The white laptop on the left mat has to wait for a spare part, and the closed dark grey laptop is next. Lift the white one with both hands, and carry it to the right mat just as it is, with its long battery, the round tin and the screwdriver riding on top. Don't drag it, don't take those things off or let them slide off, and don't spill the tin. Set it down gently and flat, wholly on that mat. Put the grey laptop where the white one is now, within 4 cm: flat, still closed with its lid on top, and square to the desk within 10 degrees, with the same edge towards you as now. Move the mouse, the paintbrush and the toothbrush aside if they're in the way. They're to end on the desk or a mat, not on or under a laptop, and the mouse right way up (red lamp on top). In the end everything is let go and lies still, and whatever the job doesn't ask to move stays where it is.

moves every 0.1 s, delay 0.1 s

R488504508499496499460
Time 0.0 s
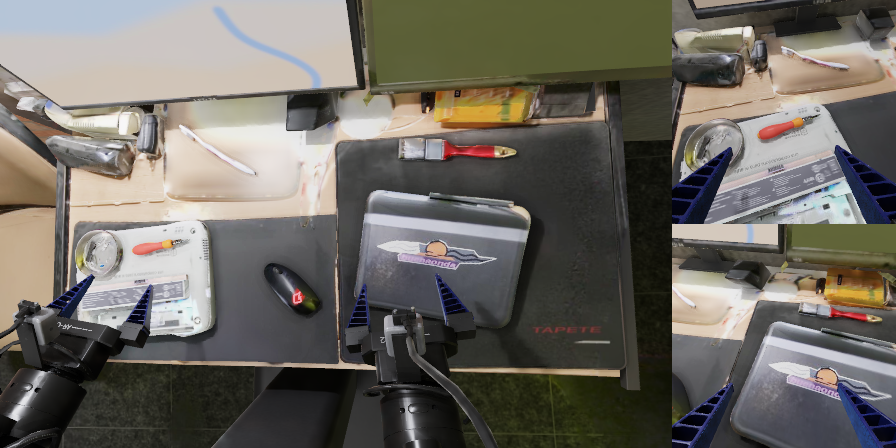C581 R504649240488557582599499515104e521588122 L392651238511559580599502485103e379587120

R475508516498493499460
R480505513499495500460
R480505513499495500477
R475509516498492499490
R470508519499491499500
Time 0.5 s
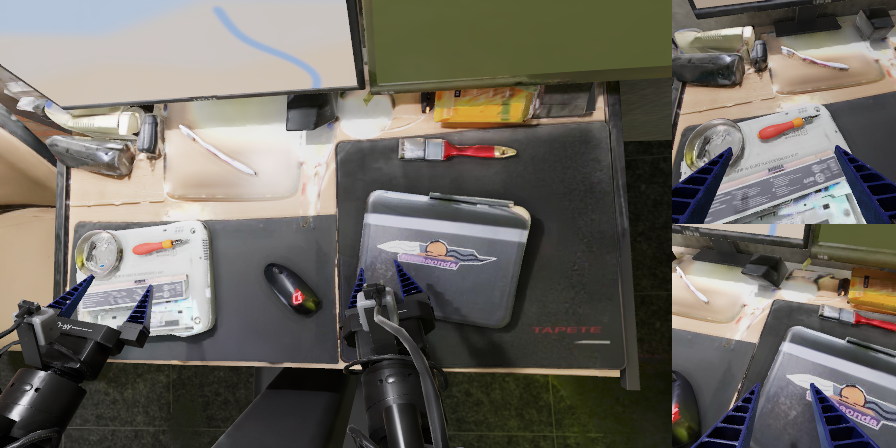C581 R493653247480560578596498526049e522596131 L392651238511559580599502485103e379587120

R470509519499492499500
R470509519498492500500
R470509519498491499500e508518537
R470509519499491499500e508516538
R470509519499491499500
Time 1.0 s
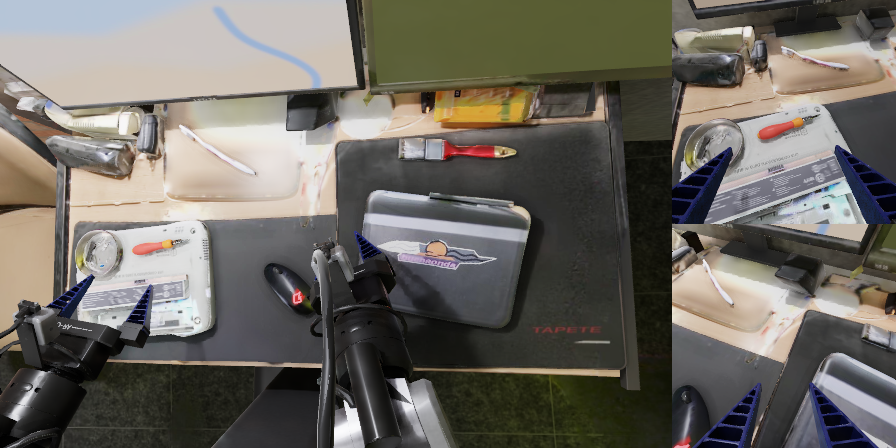C581 R478658257469562572591497541049e524607147 L392651238511559580599502485103e379587120

R471510519498491500500
R470509519499491500500
R470509519499491499500
R469509518499491500500
R470509519500491500500
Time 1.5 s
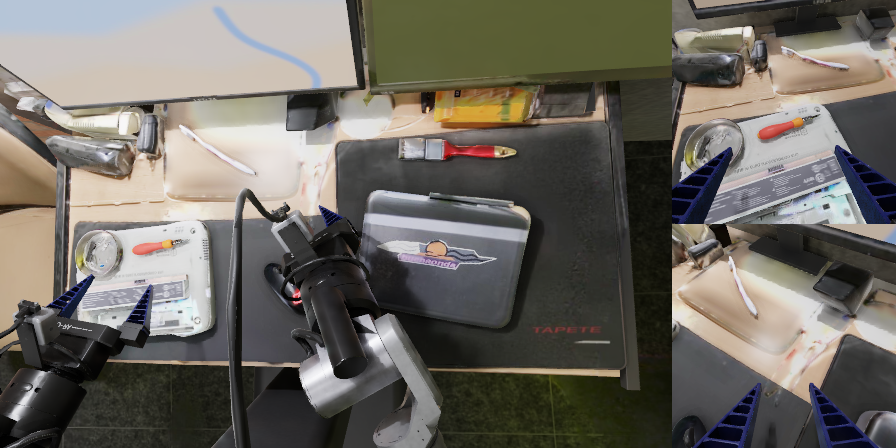C581 R464663267459564565583498555049e524612166 L392651238511559580599502485103e379587120

R471510519499491500500e499502540
R470509519499491500500e499500542
R472510519500491499500
R472510518500491499500
R471510518500492500500
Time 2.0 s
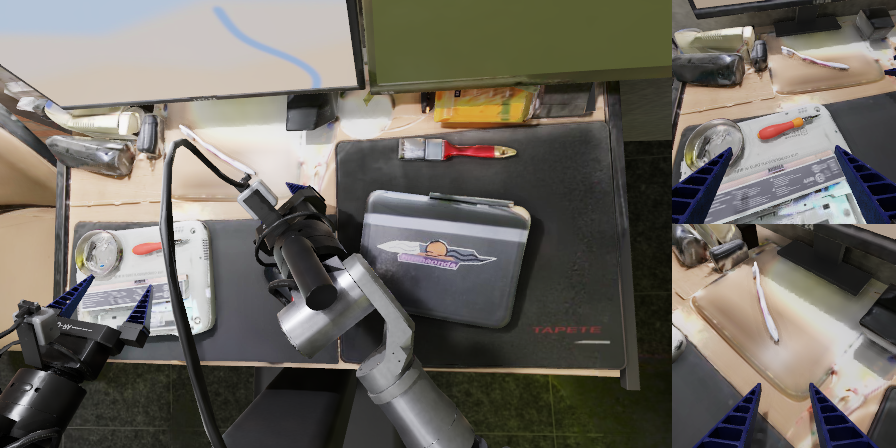C581 R449668277449565556573499568049e522612186 L392651238511559580599502485103e379587120

R470509519500492500500
R470510519499491500500e489489542
R471510519500491500500e489486543
R477510518501492499500
R481509514500493500500
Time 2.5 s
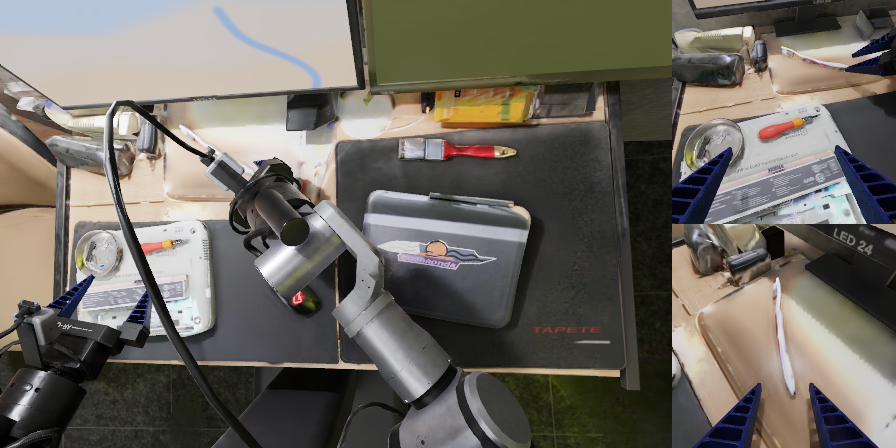C581 R434673287440564548562499578049e516608204 L392651238511559580599502485103e379587120

R482506512500495500500
R487506510500496499500
R491503505
R494502505
R492502504e495492511
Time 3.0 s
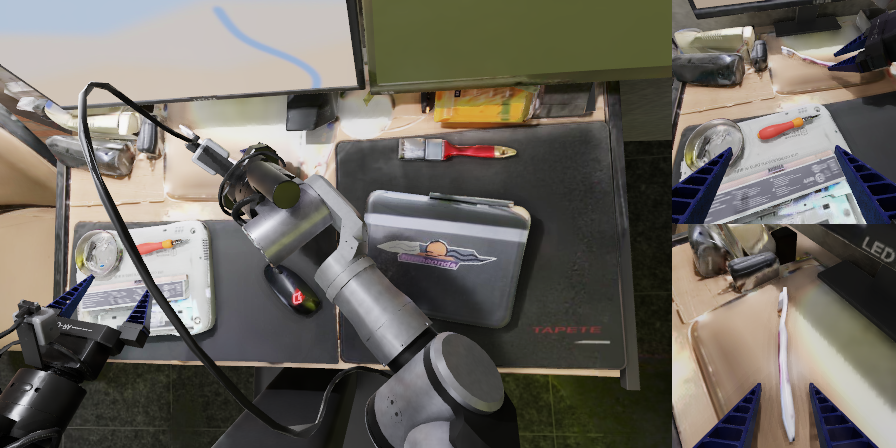C581 R428676292438565544557500582049e510603214 L392651238511559580599502485103e379587120

R492502504e496491512
R496503504
R497503503
R494501503
R494501503
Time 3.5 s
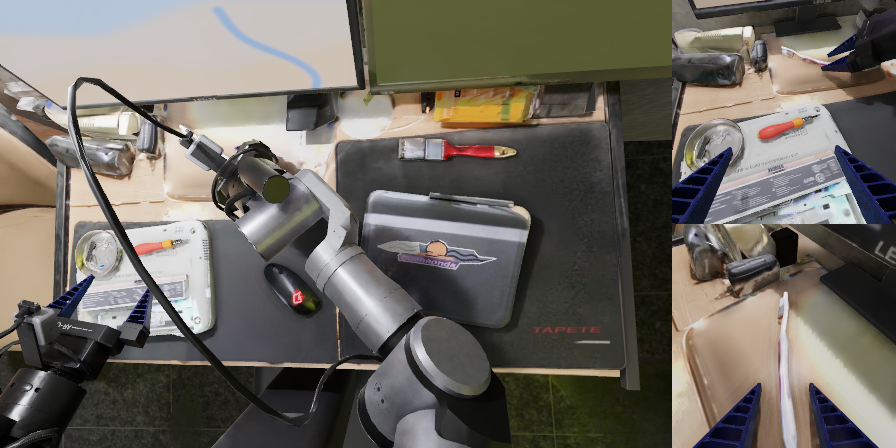C581 R425677294437565544557500582049e507601217 L392651238511559580599502485103e379587120

R494501503
R496500501e498494508
Re502495506
hold
hold
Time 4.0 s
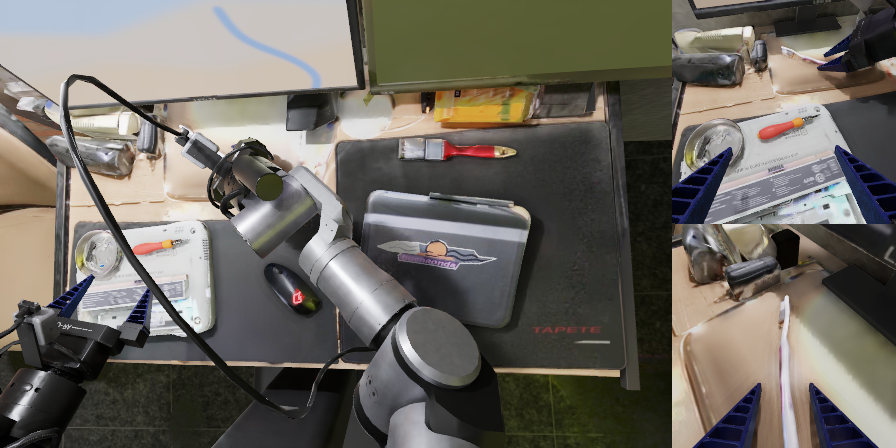C581 R424677294437565544557500582049e506599219 L392651238511559580599502485103e379587120

hold
R500500501500499501460
R500500501500499501460
R503501501500500499466
R501501500500500499484
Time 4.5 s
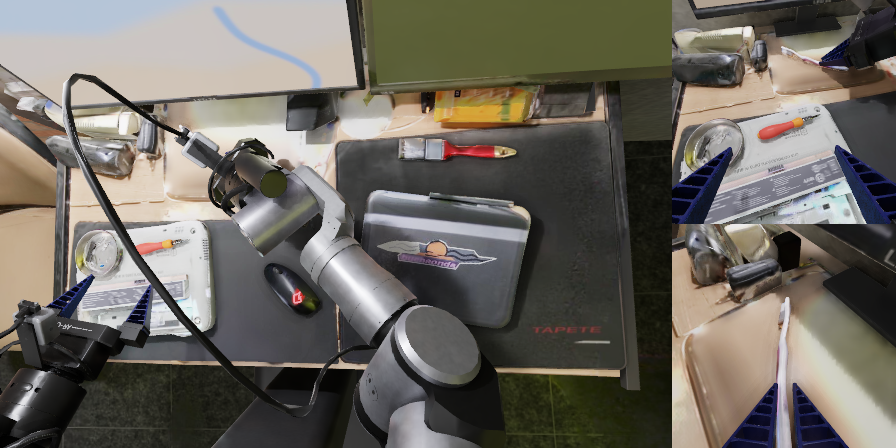C581 R423677294437564543556500583016e506599220 L392651238511559580599502485103e379587120

R501501500500500500484
R501501500500500500484
hold
hold
R510487495
R519473491
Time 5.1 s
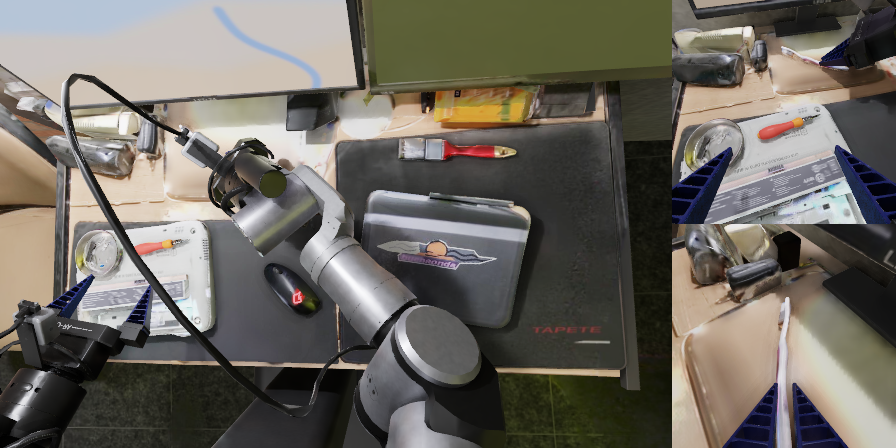C581 R425675293437565543556500583016e510599218 L392651238511559580599502485103e379587120

R529467487
R536468482
R537477484500501500490
R531483488
R530486489500502501490
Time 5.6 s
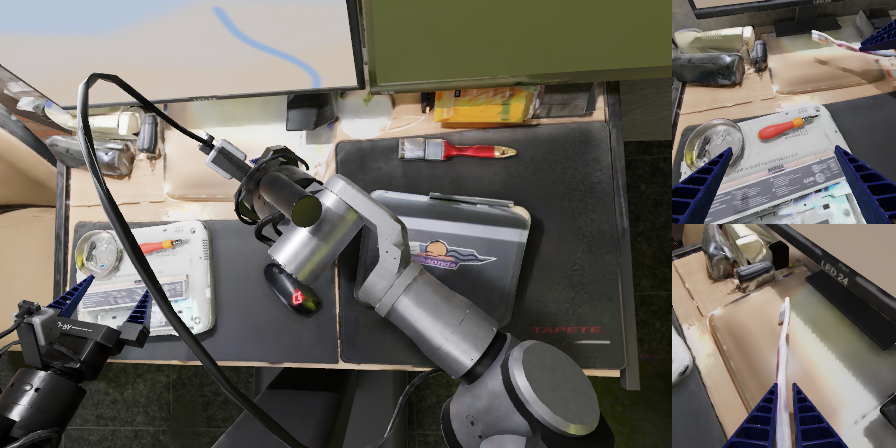C581 R442662286437565543557500582016e531599211 L392651238511559580599502485103e379587120

R520492494
R520496495500503500490
R529497495499505499490
R537499494499506499490
R521497497500503500490
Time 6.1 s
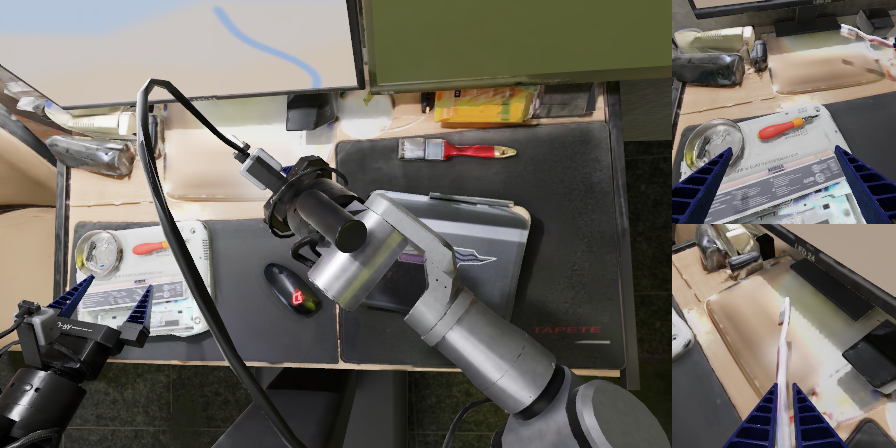C581 R457660282441566547563500578016e542596204 L392651238511559580599502485103e379587120

R522498497500504499490
R529497496499506500490
R537500495499506499490
R522499497500504500490
R522498497500504500490
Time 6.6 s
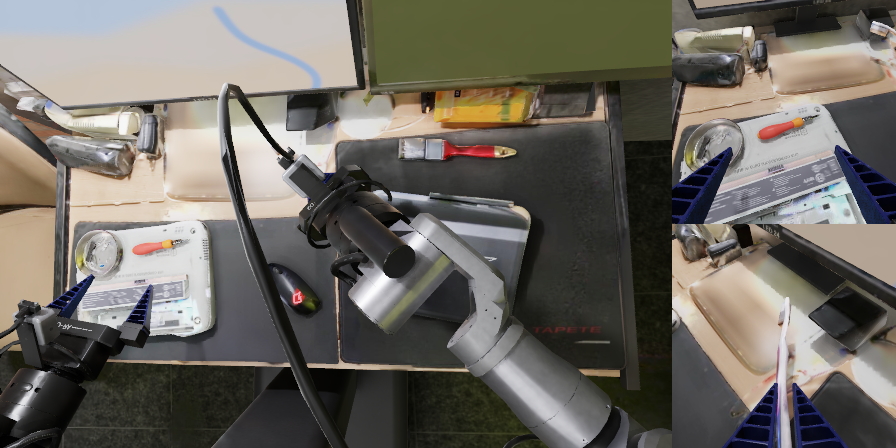C581 R470660279446567551569500573016e550593197 L392651238511559580599502485103e379587120

R530498496499506500490
R537499496499507499490
R521498497500504500490
R522498497500504500490e508497486
R530498497500506500490
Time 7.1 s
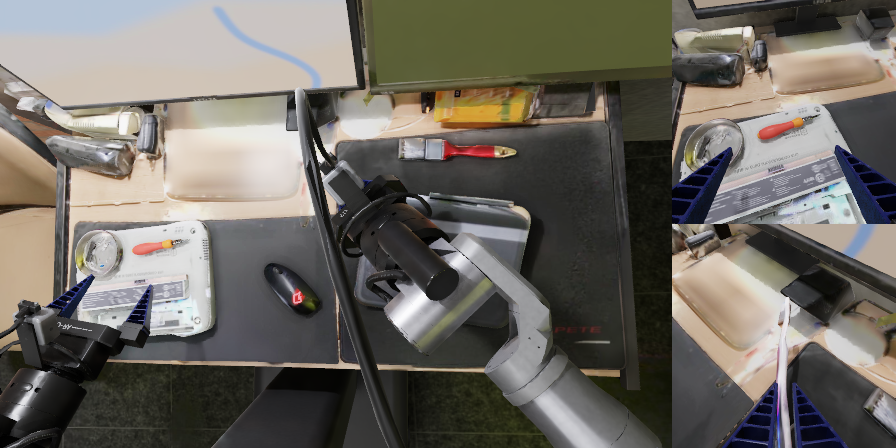C581 R484659277451567555575501566016e556590189 L392651238511559580599502485103e379587120

R537500496500507499490
R522499497500505500490
R523499498500505500490
R531499499500507500490
R538501498499508499490
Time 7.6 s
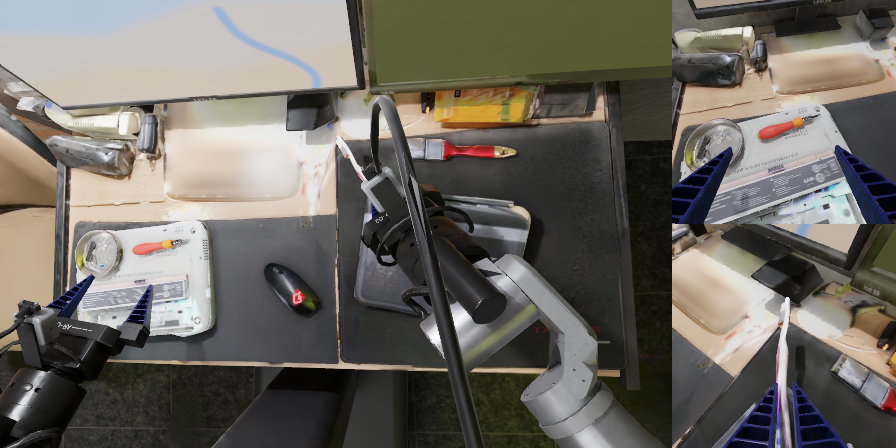C581 R500659275458568560582500557016e561586182 L392651238511559580599502485103e379587120

R522500498500505500490
R523500499500506500490
R531500499500508500490
R538500500501509499490
R524501500500506499490
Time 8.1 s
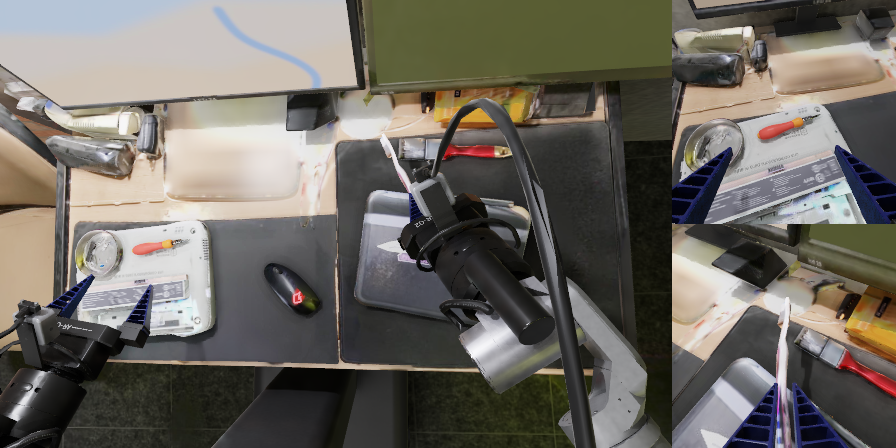C581 R515660273466568565589500546016e564582175 L392651238511559580599502485103e379587120

R524501499500506500490
R532500500501508500490
R539502498500510499490
R525501499500506500490
R525500500501506500490
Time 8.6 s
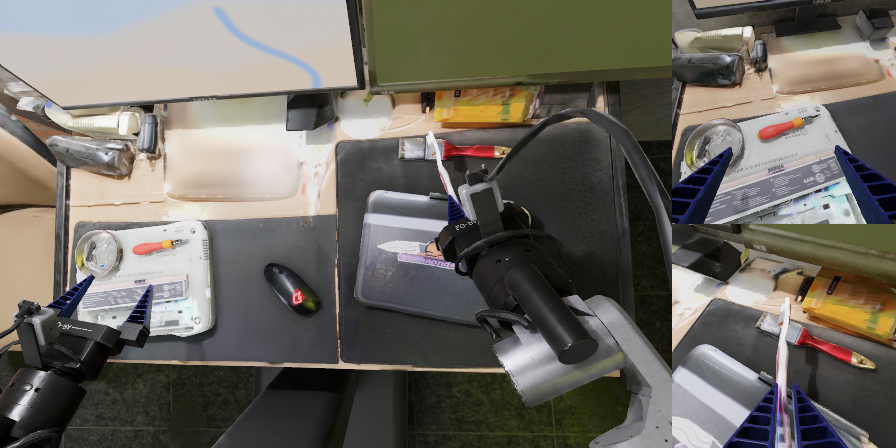C581 R528660272474568568594500535016e565579170 L392651238511559580599502485103e379587120

R532501499501508500490
R538502498501509500490
R525501499501506500490
R525501499501506500490
R531500500501508500490
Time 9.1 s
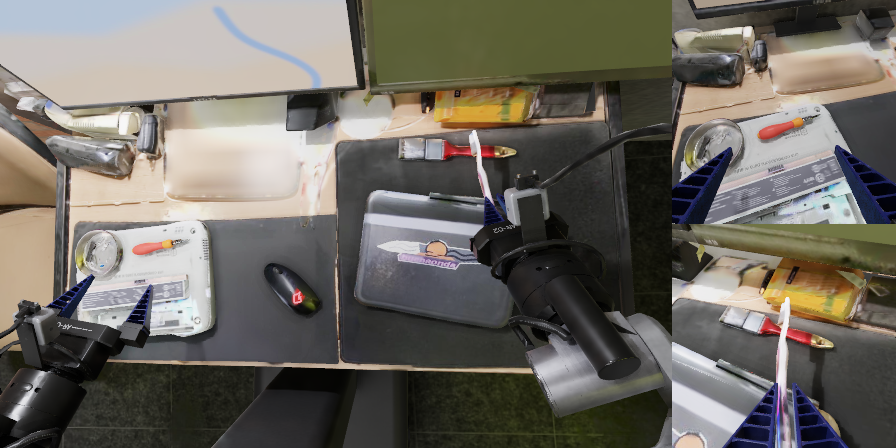C581 R542661271482567572597500524016e566577166 L392651238511559580599502485103e379587120

R538501498501509500490
R524500500501506500490
R525504499500506500490
R531506500501507501490
R538509498501508500490
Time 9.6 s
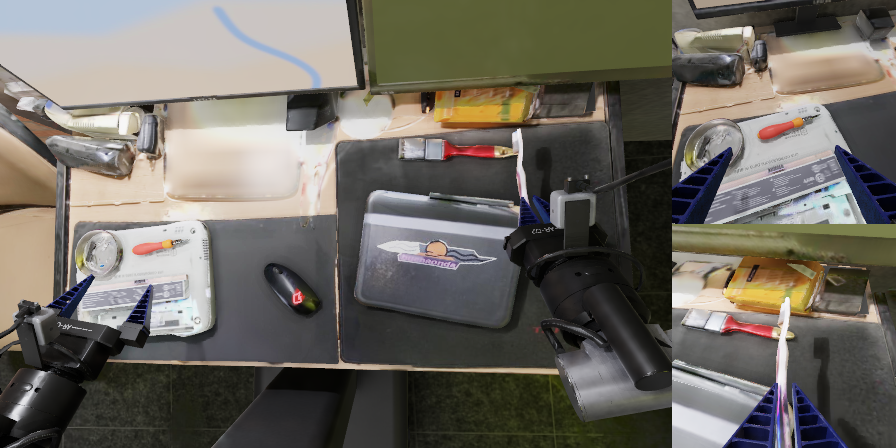C581 R558662270492565575599501511016e566576165 L392651238511559580599502485103e379587120

R523506498501504499490
R517510500501502500490
R519515501500503500490
R521516499500503499490
R511508500
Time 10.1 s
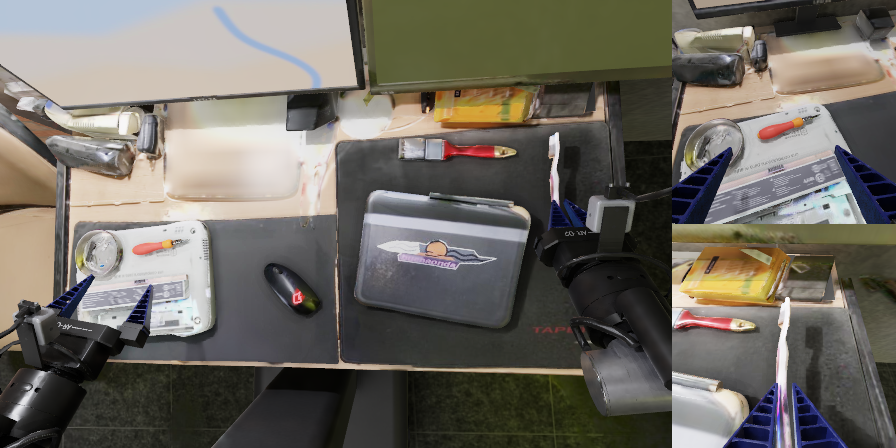C581 R569668270497564577600500504016e567575168 L392651238511559580599502485103e379587120

R508509499
R507510501
R507511500499501500490
R506509500
R503505501
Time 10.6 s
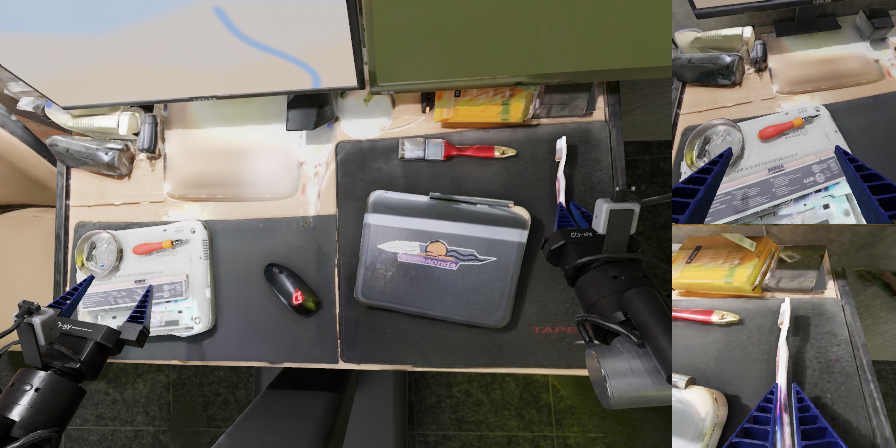C581 R572673270497565576600500503016e567575172 L392651238511559580599502485103e379587120

R502504500
R501504501
R501506500
R501506500
R500507500
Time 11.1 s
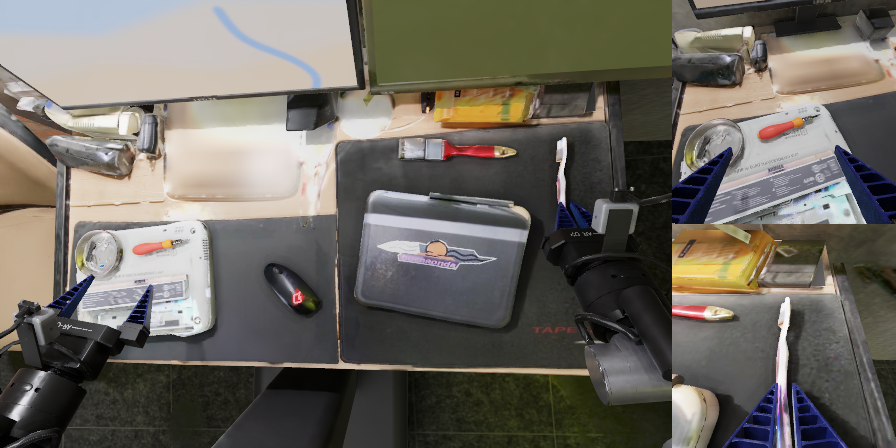C581 R573675270498565576600500503016e567575174 L392651238511559580599502485103e379587120

R500505500
R499503499
R499503498
R499503498
R499503498
R499503498
R499503498
R499503497
R499503497
R499503498500501500540 L503498508497507500500
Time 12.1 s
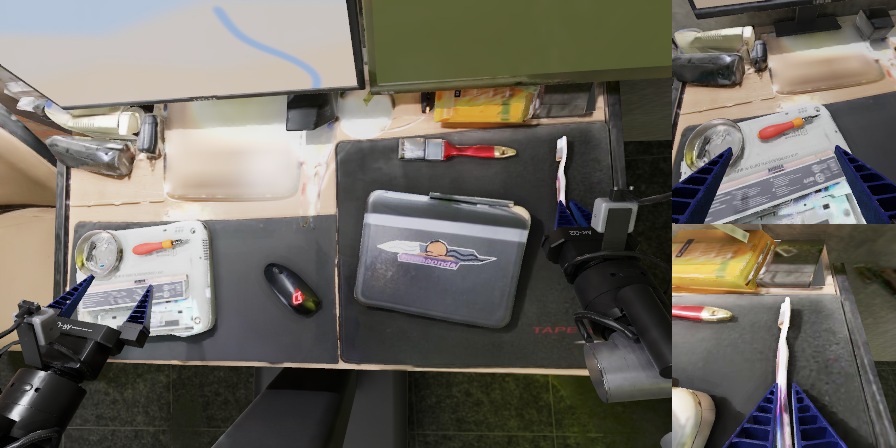C581 R573675270498564577600500503016e567576175 L392651238511559580599502485103e374587124

R499503498500501500540 L507497516493515499500
R499498498500500501540 L507492523494518499500
R500492501500499501540 L506492523495518500500
R500485501499499502540 L505494522495518500500
R499480501499499503532 L505495521494518499500
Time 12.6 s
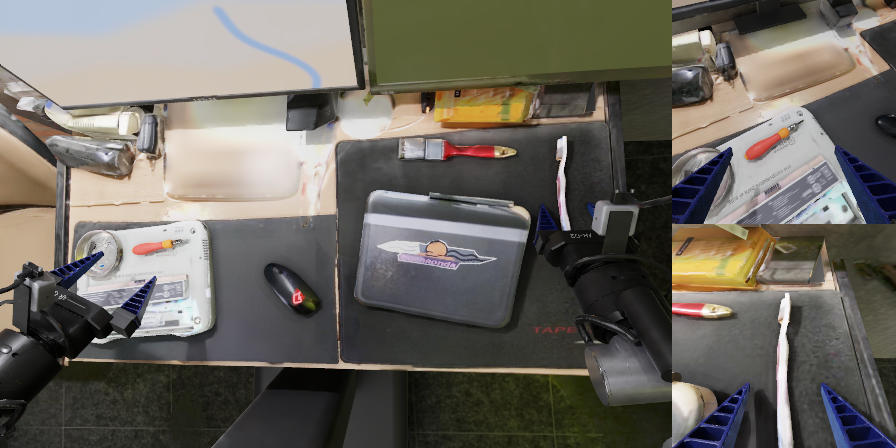C581 R573674269497565576600502503088e568572176 L397649247535568564590495456103e350587143

R498475499499499504515 L504495521495518499500
R497474496498499506505 L504495522496518499500
R494478493497498507500 L505496521495518498500
R492483490496498507500 L505496521496518498500
R489490485496498507500 L516497518497515498500
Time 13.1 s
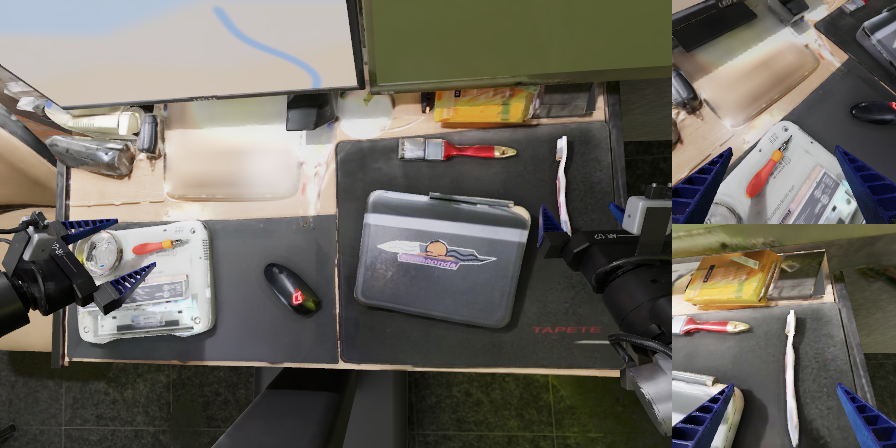C581 R571662266488568573599514503102e573557180 L402646256557571541569486429103e334580170

R488493484496498508500 L528500513497513498500
R491497488497498506500 L525499507498509498500
R493497491498498504500 L525501502499504499500
R492497489497499505500 L532503497
R491496488497499506500 L538502493500502499500
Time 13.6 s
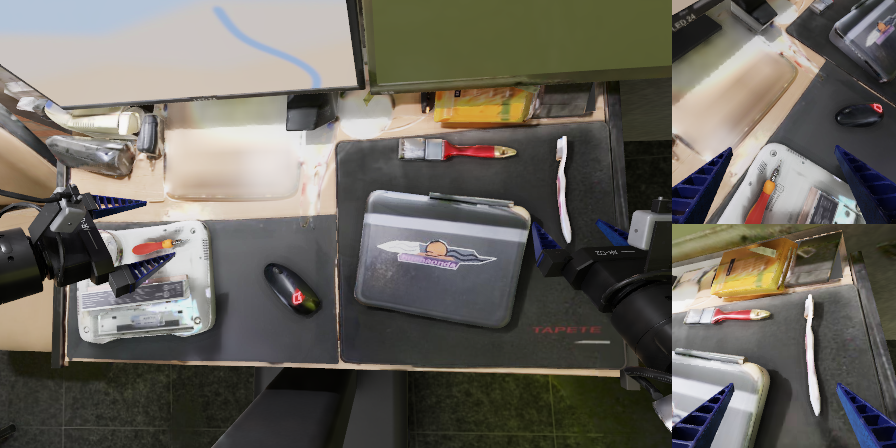C581 R566661259478570568596526504102e573550183 L415647259562572531559482422103e336584184

R494497493498499504500 L526500495
R494498493498499504500 L525501495
R491498491497499505500 L531503495
R491499488497499505500 L538502492
R493498493498499504500 L526500495
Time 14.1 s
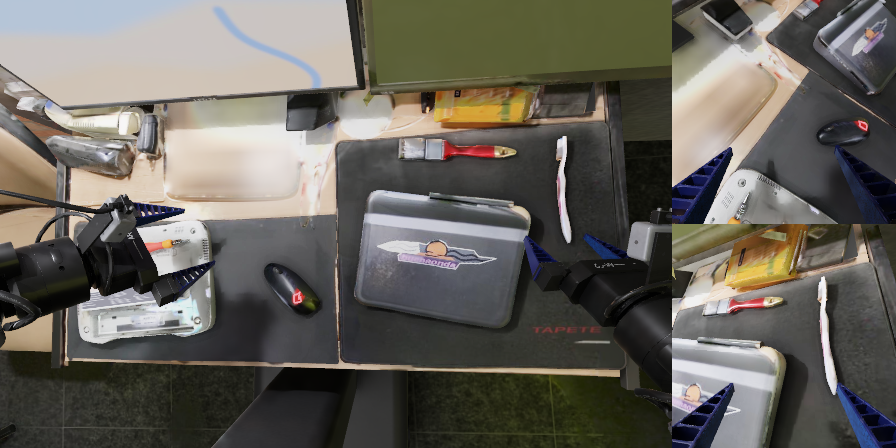C581 R562660254471571565594535504102e573547183 L431649255563571531559482421103e343593187

R493500493498499503500 L526500494
R491500493498499504500 L531502494
R489501490497499505500 L538502492
R493500494498499503500 L525501495
R492501494498500503500 L525501494
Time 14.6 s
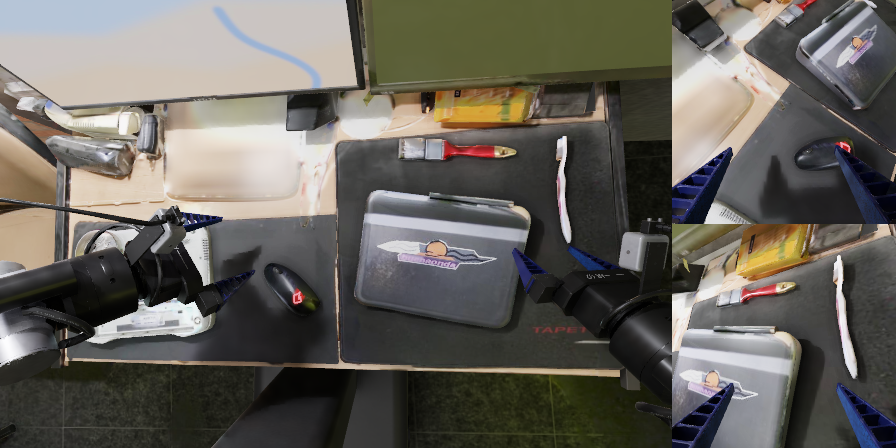C581 R558661250465571561591542503102e573547184 L445650252564571530558482421103e353601189

R489502492497500505500 L531503495
R487503490496499505500 L538502492
R492502494498499503500 L524502495
R491502495498499504500 L524502495
R489503492497499505500 L530504495
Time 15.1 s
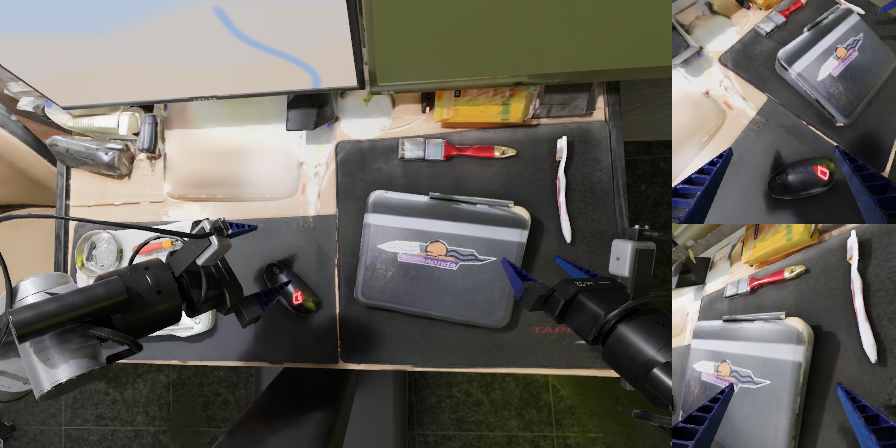C581 R553662246460571557587549501102e573547184 L458651249563571531559483421103e364608190

R488503491497499504500 L537503492
R492502494498499503500 L523503495
R492503496 L523502495
R492504496499500502500 L530504494
R490505494498500503500 L537503491
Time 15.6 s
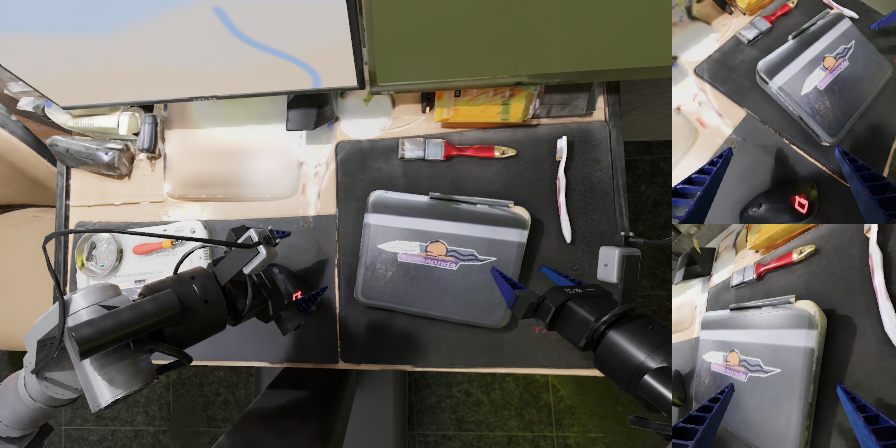C581 R549663243456571554585553500102e573549185 L474653246564571531558482421103e376612191

R493504496498499503500 L523503495
R495504498 L522507495e512500508
R496505500 L527513494e516500509
R495507499 L534514491
R497504500 L521509494
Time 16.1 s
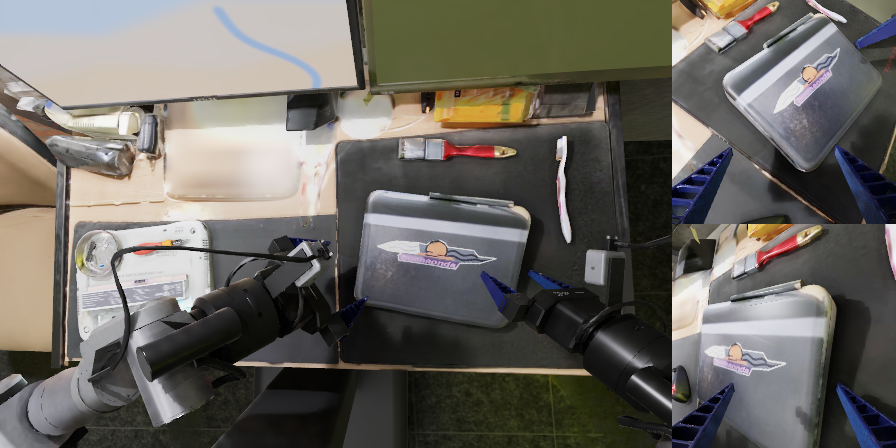C581 R546666241453571552583555500102e573551185 L489657242564571531558482421103e385614193

R498503501 L512515495
R498503501 L508523497e500498507
R498504500 L507524494e498498508
R499503501 L504520497
R499502501 L503512498
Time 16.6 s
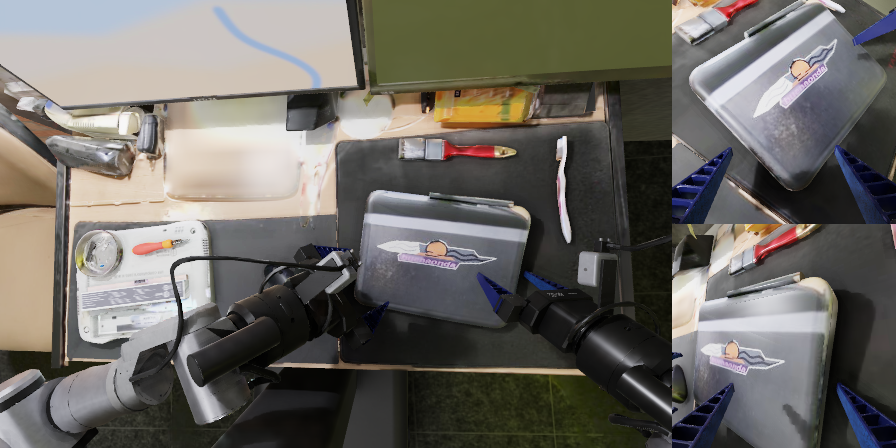C581 R545668241453571552583555500102e573553185 L493666240564571531558482421103e389614195

R499501502 L502509498
L501509498e496497508
L500510497e495497510
R499500501 L498509500
L499507500
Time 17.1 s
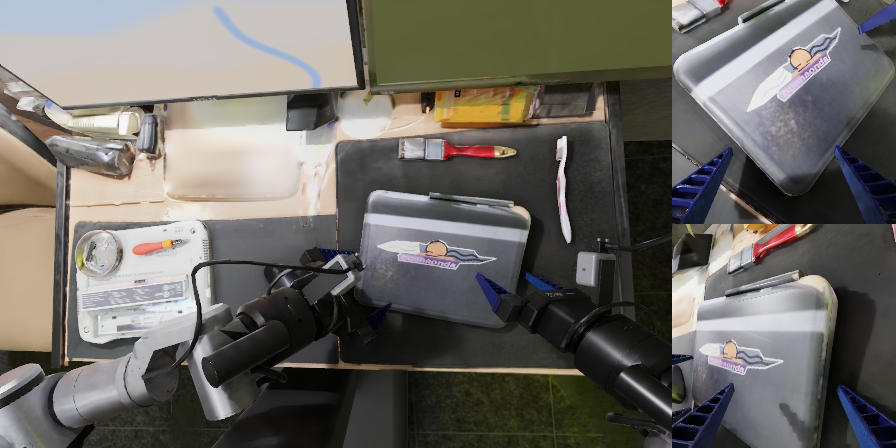C581 R545669241453571553583555500102e572554185 L494670239564571530558482421103e389614196

L499507500
R499501501 L499507500
L500506499e497497507
L500505499e497497509
L499503501
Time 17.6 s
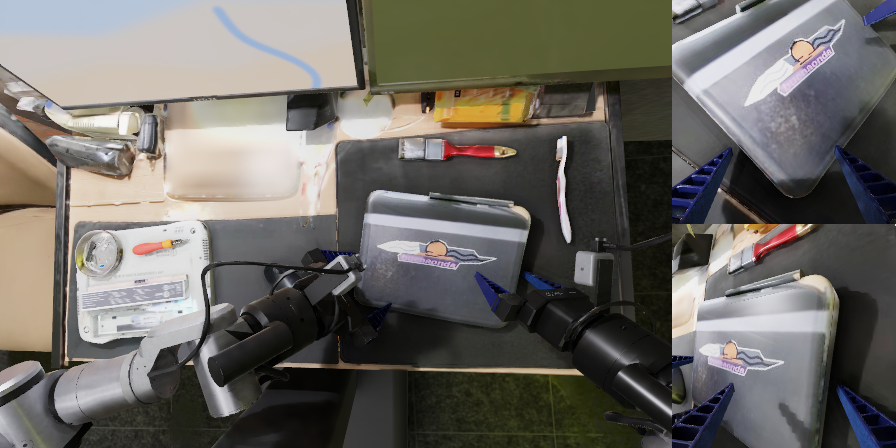C581 R545669241453571553583555500102e572554185 L494673238564571530558481421103e389613197

hold
hold
hold
R498497501 L501500500502503501500
R497494503499500501500 L502499499503505502500
R494493503 L505498498503504501500
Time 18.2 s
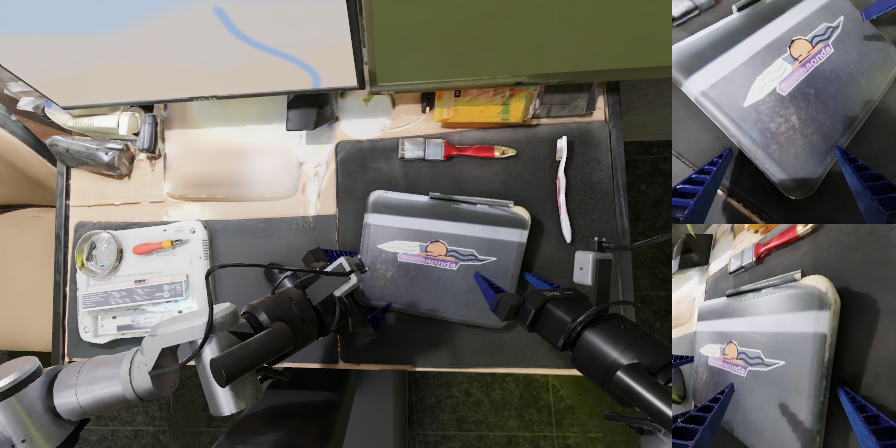C581 R544668242453571552583556499102e572554185 L494673238564571530555484418103e388612199

R492495501501499501500 L506497498503504500500
R491496500501499502500 L509494497502503499500e501497509
R489495501501499503500 L512491496501502497500e502497509
R486494502501499504500 L514489496501503496500
R484493502501498504500 L517486495501503495500
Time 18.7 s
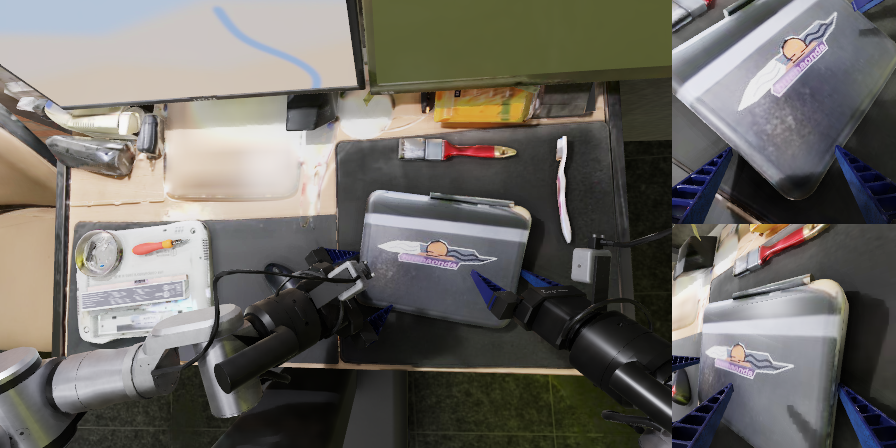C581 R543667242453571553583556500104e573552185 L495673238564571530553487416104e389611202

R482491502501498505500 L518483495501502495500
R480489503501498505500 L519480494501502494500
R478485503502497505500 L520476493501503494500
R476482503502497506500 L521473493501503494500e503496510
R475480504502497507500 L520471494501503494500e502495512
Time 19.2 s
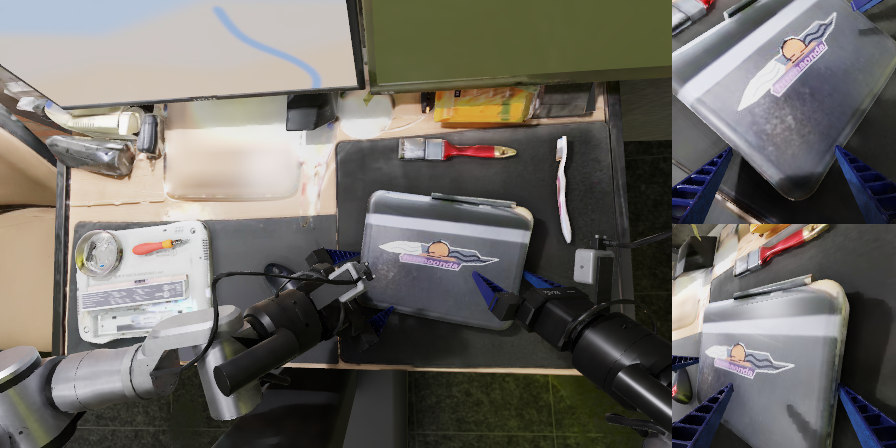C581 R543665242453571552583555499104e573550185 L496671238564571530554487417104e388611203

R474479505502497507500 L520470494501504494500
R475479504502497507500 L520470493501503493500
R475479504502497507500 L519470493501503493500
R474483503502497506500 L519475493501503494500
R474488503502497506500 L519480493501503494500
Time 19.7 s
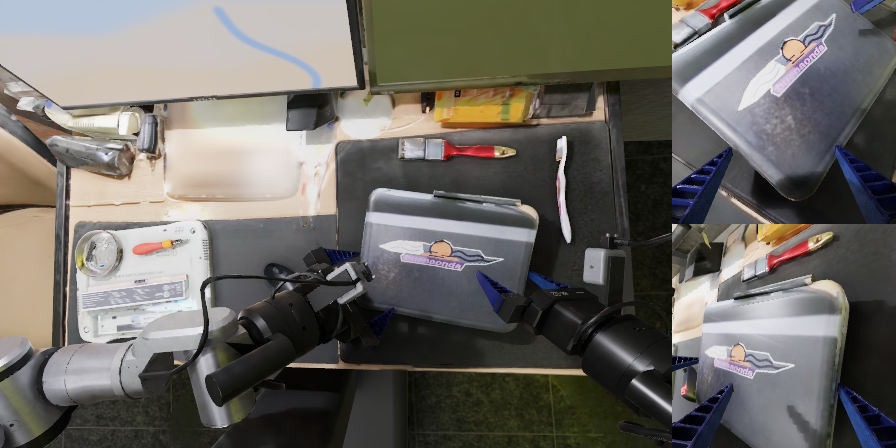C581 R544660242453571552583555499104e573546184 L496666238564571530553487416104e388610206

R474490504502497507500 L519482493501503494500
R475490504502497507500 L520481493501503494500
R475490504502497507500 L520481493501503494500
R475490504502497507500 L520481493501503494500
R475490504502497507500 L520481494501503494500
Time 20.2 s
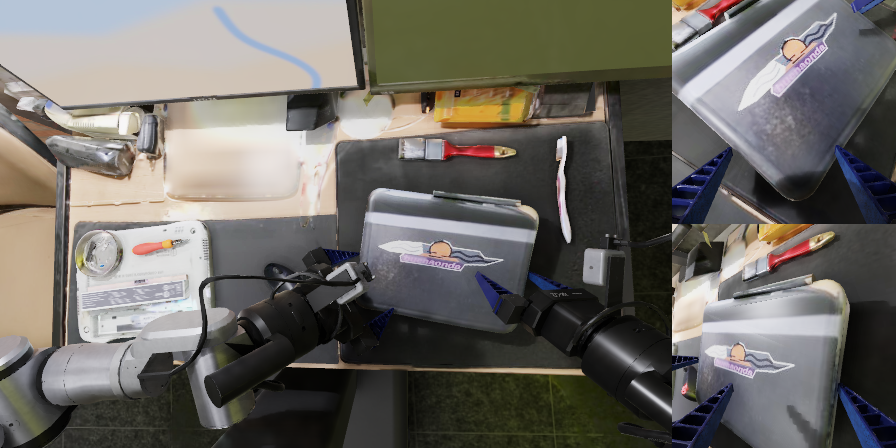C581 R543660242453572552583555499104e573545184 L495666238564571530553487416104e388610206

R475490504502497507500 L520481494501503493500
R475490504502497507500 L520481493501503493500
R475490504502497507500 L520481493501503493500
R474488504503497506500 L518480493501503493500
R472486505504497506500 L517478493501503493500
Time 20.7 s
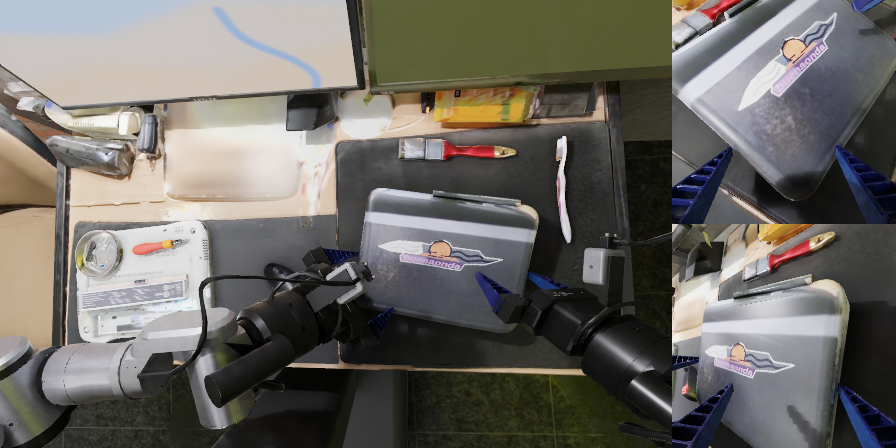C581 R543660242453571552583555499104e573545184 L495666238564571530553487416104e387609206

R466484506503497506500 L511476495501503493500
R461483508502497507500 L506475496500503493500
R456480510502496507500 L501474497500502494500
R454478511503496507500 L499472498501502494500
R453478511503496507500 L497473499501502494500
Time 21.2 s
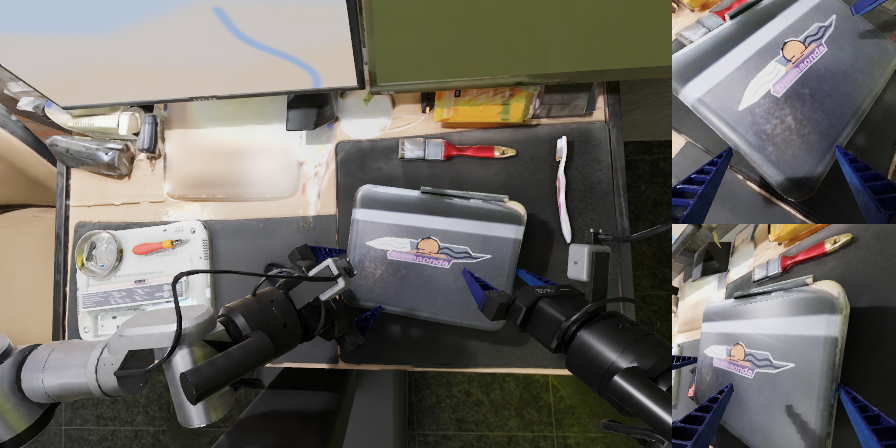C581 R536657244453571552584555500104e573543184 L488662240564571530554487417104e380608207

R452479510502496507500 L497475498501502494500
R452480510502496506500 L497477499501502494500
R451481510503496507500 L496479499501502494500
R451482511503495507500 L495481500501502494500
R451485510502495507500 L496482501501503494500
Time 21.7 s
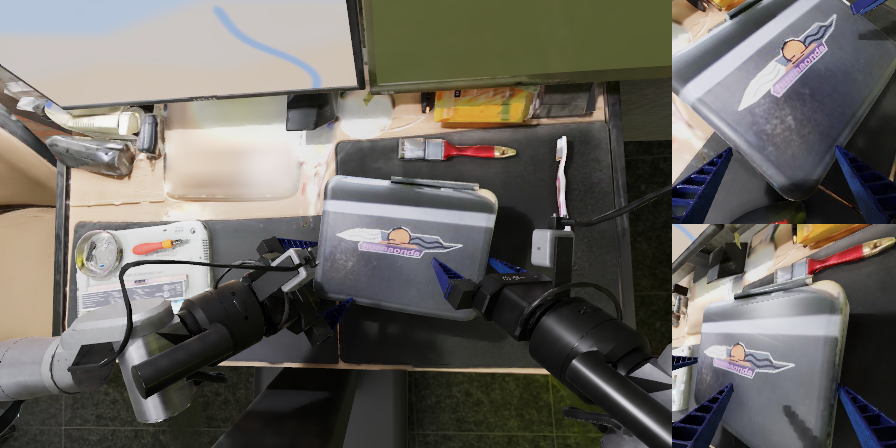C581 R525653248452571551584555502104e573542185 L477659243563571531555487418104e370604207

R451486510502496507500 L496482501501503494500
R451486509502496506500 L496482502502502494500
R450484510502496506500 L496482503502502493500
R450484509502496507500 L496483502501502493500
R450484509503495507500 L496482502501502494500
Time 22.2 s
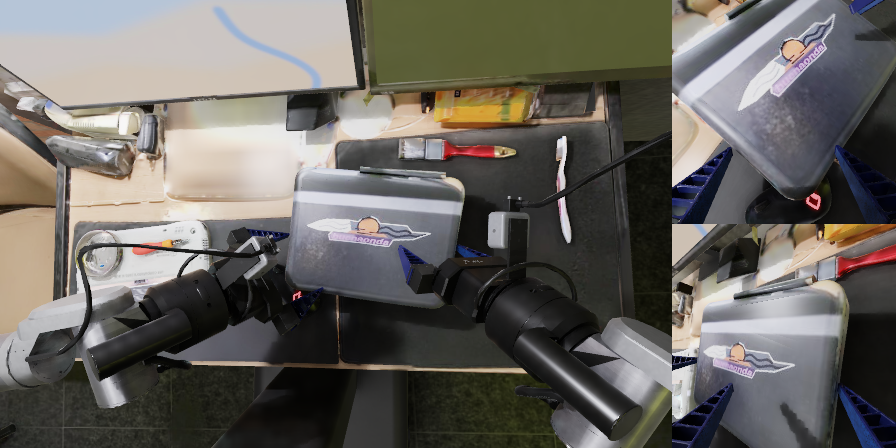C581 R513653253452572550584554502104e572547188 L465659247563571532556487418104e360599207

R451484509503495507500 L496482503502502494500
R451484509502496507500 L497482503502502494500
R451483509502496507500 L497483503502502494500
R451483508502495507500 L497483503502502494500
R451482508502495507500 L496483503502502494500
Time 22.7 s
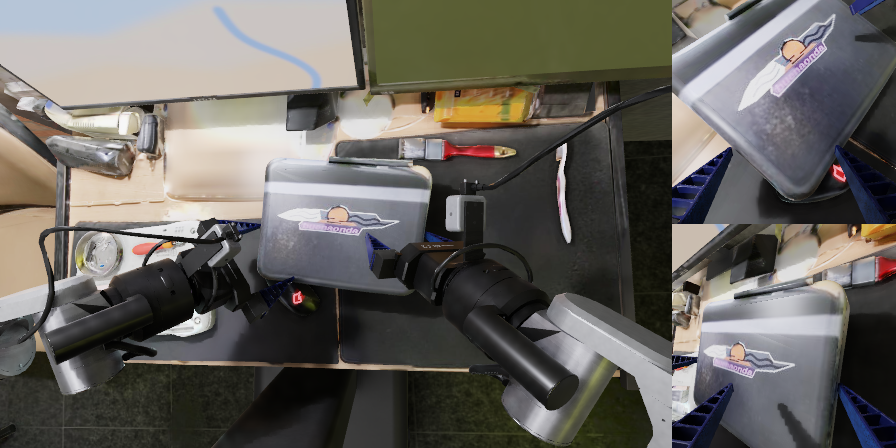C581 R501652258451572550584555504104e571553193 L453658251562571533558487419104e351592206

R451483507502495507500 L497483503501502494500
R451483506502496507500 L497483503501502494500
R451482507502496506500 L497483505502502494500e489490496
R452482507502495506500 L497483506503502494500e490490495
R451482506502495507500 L497484504502502493500
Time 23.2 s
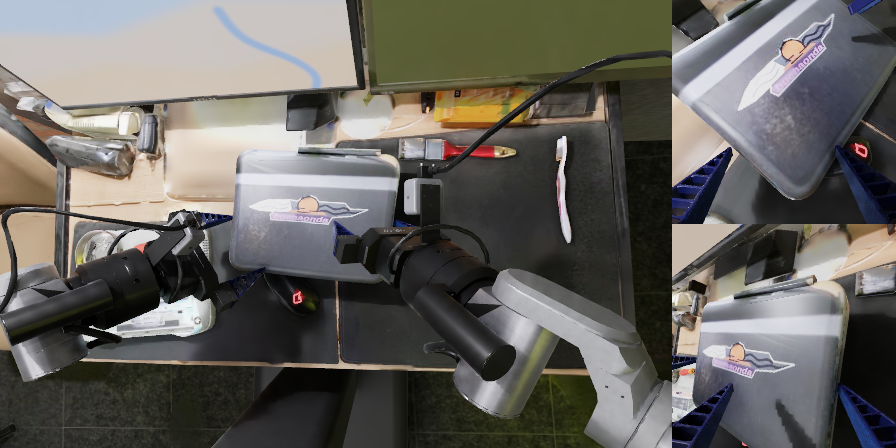C581 R489652262451572548584554505104e568560198 L442657254562571534559487420104e343584204

R451482504502496507500 L497485504502502494500
R452483503502496507500 L497485503502502494500
R451482502503496507500 L497484503503502494500
R451482501503496507500 L497485502503502494500
R451482500502495507500 L497485501502502494500
